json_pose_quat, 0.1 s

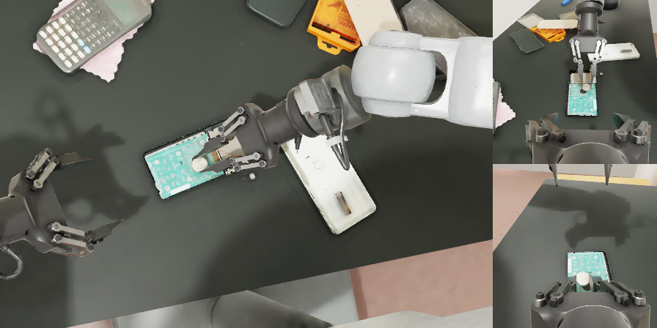R 289 81 35, -15 70 -69, 98 21 0, 21. L 263 218 117, 18 -72 -67, -97 -25 0, 86. Camera 178 173 858, 12 -18 -98, -18 -97 16
{"right": {"position": [0.289, 0.081, 0.035], "rotation": [0.303, -0.579, -0.715, -0.247], "gripper": 0.021}, "left": {"position": [0.263, 0.218, 0.117], "rotation": [0.249, 0.723, -0.561, 0.318], "gripper": 0.086}}

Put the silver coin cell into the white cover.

{"right": {"position": [0.277, 0.023, 0.038], "rotation": [0.300, -0.582, -0.714, -0.247], "gripper": 0.017}, "left": {"position": [0.262, 0.218, 0.117]}}
